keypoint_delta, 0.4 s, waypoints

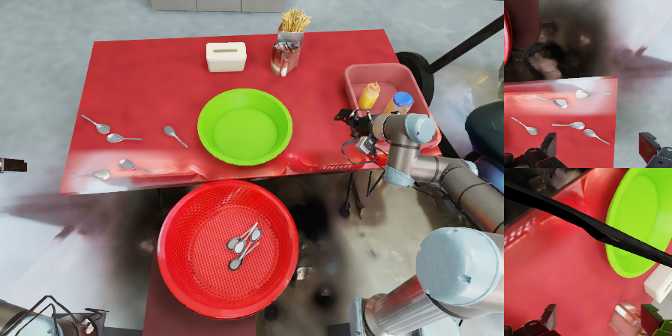R 346 845 646, -35 73 58, -75 -59 29, 88. L -573 665 362, -2 89 45, -100 0 -4, 87. Camera 1078, 3 87 49, 100 -3 0

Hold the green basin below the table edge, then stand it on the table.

R348641478429501467485469503
